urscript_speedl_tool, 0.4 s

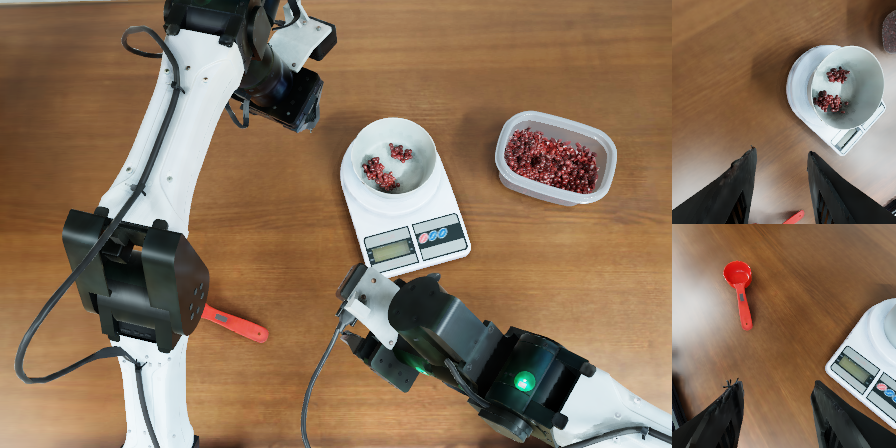R 17 752 150, -58 73 37, 53 -1 85, 45. L -60 726 411, 30 95 12, 84 -20 -50, 40. Camera 904, -2 94 34, 100 2 0

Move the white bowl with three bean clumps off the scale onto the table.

speedl(in_tool([-0.029, 0.105, -0.167, -0.26, -0.05, 0.24]), a=5) # right
rq_move(133) # right
speedl(in_tool([0.014, 0.078, 0.048, 0.00, 0.00, 0.00]), a=5) # left
rq_move(149) # left
